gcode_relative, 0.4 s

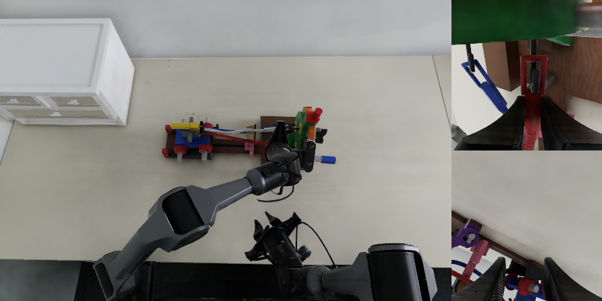R 154 -57 69, 70 27 -66, -58 76 -30, 29. L 358 -89 98, 59 3 -81, -81 9 -58, 11. Camera -11 4 989, 37 5 -93, 2 -100 -4

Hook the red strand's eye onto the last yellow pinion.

T1 G91 G1 X0.0 Y0.0 Z0.0 A0.0 B0.0 C0.0 S29.4
T2 G91 G1 X0.9 Y10.6 Z-1.1 A0.0 B0.0 C0.0 S0.0
